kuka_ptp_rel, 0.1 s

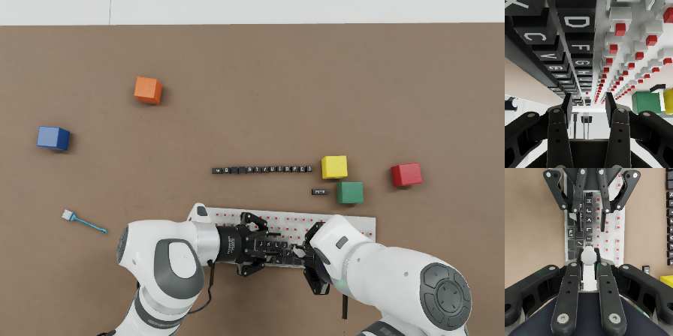R joints 43 -19 -9 -146 18 140 -63, 363 -93 144, 2 34 -94, 100 -7 0, 15. L joints -21 8 -23 -136 -93 141 -44, 370 -42 46, -7 -82 -57, 100 -8 0, 41. Camera 457 4 867, 11 0 -99, -1 -100 0

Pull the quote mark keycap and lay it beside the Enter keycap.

R: GRIP(0.0)
L: PTP_REL {A1 -0.21, A2 0.29, A3 -0.42, A4 0.54, A5 0.04, A6 0.54, A7 -0.55}
L: GRIP(42.3)
